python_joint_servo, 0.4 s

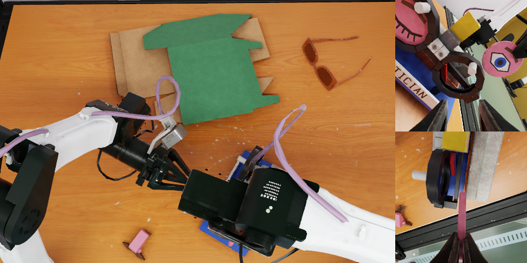R joints 69 84 80 -82 4 94, 104 -66 181, 9 4 -100, -42 -90 -8, 6. L joints -25 109 62 -52 80 49, 199 25 117, -45 -87 -18, -62 16 77, 28. Camera -7 -6 850, 40 2 -92, 0 -100 -2
right.servo_j([1.197, 1.474, 1.403, -1.431, 0.068, 1.641])
right.gripper.move(0.006)
left.servo_j([-0.441, 1.909, 1.076, -0.906, 1.392, 0.857])
left.gripper.move(0.028)

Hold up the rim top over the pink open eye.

right.servo_j([1.133, 1.482, 1.378, -1.478, 0.085, 1.667])
right.gripper.move(0.000)
left.servo_j([-0.468, 1.949, 1.133, -1.004, 1.446, 1.027])
